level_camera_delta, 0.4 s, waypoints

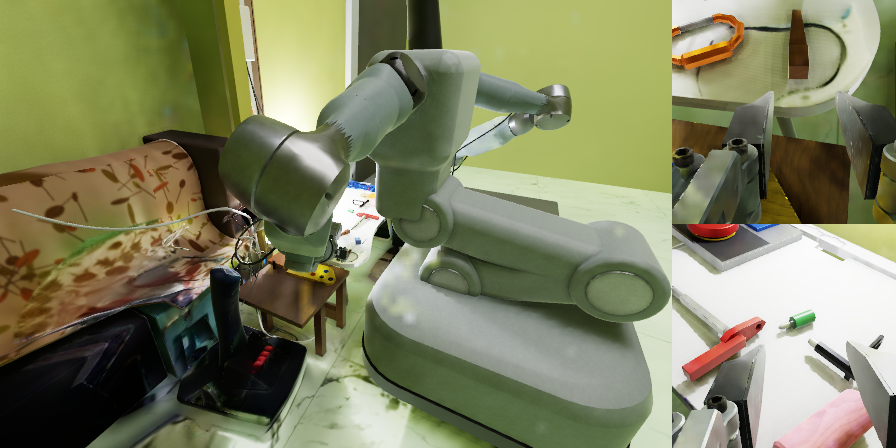R 198 455 1203, -89 44 -14, -24 -17 96, 41. L 9 521 798, 27 60 75, 94 0 -34, 30. Camera 567, 0 46 89, 100 1 0

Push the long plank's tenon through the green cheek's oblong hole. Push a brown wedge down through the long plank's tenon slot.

R540540539486551499501 L500500500500500500499
